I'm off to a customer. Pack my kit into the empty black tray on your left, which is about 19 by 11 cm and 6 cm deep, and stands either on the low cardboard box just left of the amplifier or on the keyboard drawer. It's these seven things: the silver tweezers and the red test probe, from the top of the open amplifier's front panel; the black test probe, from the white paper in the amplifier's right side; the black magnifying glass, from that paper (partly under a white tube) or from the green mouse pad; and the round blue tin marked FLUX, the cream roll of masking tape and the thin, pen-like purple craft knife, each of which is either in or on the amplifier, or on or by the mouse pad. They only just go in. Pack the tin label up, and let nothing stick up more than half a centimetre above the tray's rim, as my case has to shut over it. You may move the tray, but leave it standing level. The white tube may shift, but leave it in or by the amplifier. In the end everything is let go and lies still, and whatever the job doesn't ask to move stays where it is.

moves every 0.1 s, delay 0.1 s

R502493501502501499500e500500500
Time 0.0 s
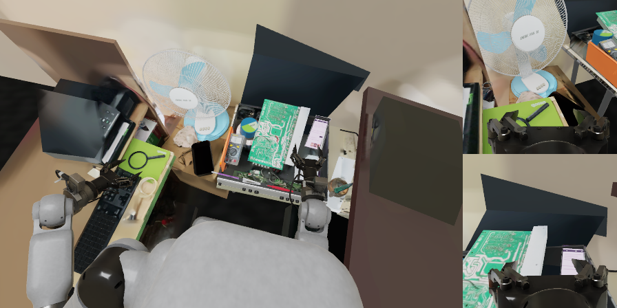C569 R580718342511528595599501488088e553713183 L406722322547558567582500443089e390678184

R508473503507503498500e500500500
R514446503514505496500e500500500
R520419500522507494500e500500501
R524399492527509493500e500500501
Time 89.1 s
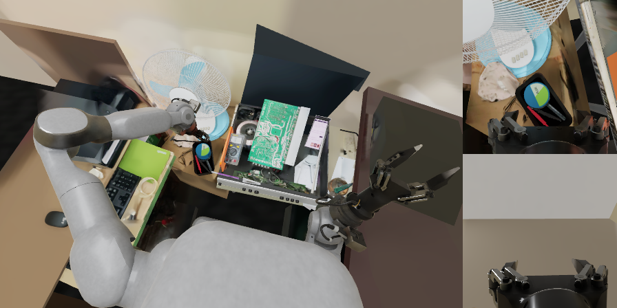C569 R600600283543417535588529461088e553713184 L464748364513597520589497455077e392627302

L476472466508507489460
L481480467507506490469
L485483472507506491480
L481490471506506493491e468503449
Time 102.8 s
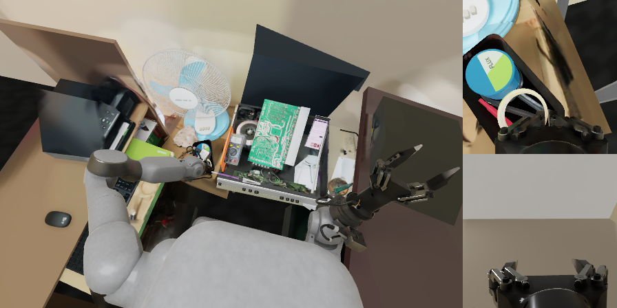C569 R600600283543417535588529461088e553713184 L474809347518594530585500448005e404672298

L498503499
L498503499499500500514
L498502499499500500509
L498502499499500500506e498504496
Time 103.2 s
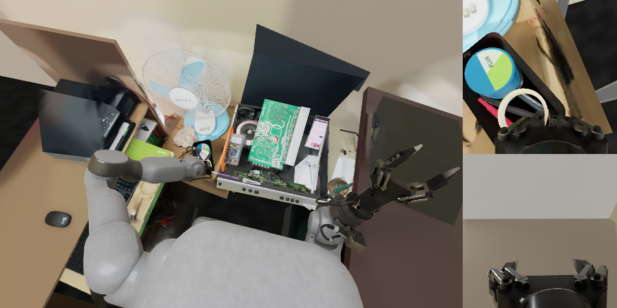C569 R600600283543417535588529461088e553713184 L474810347518594530585500448013e404673298

Le498504496
L497501500
L498501500
hold
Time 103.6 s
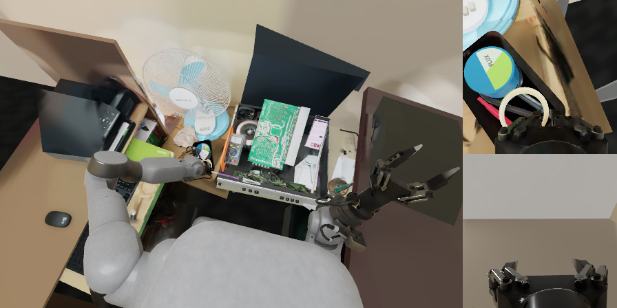C569 R600600283543417535588529461088e553713184 L474810347518594529585500448013e403673298

hold
hold
hold
hold
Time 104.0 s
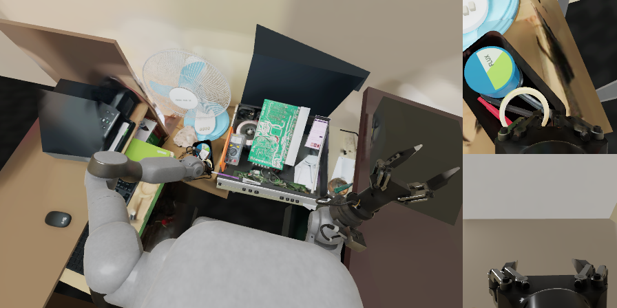C569 R600600283543417535588529461088e553713184 L474810347518594529585499448013e403673297

L499491499
L498482498
L499466498
L501456497
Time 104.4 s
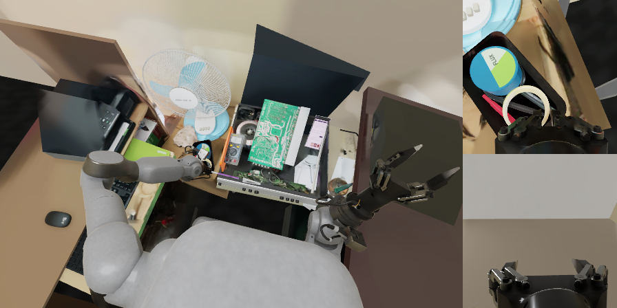C569 R600600283543417535588529461088e553713184 L472804345517594529585500448013e399669297

L501446497
L501441496e472476490
L500439496e472476487
L501439495
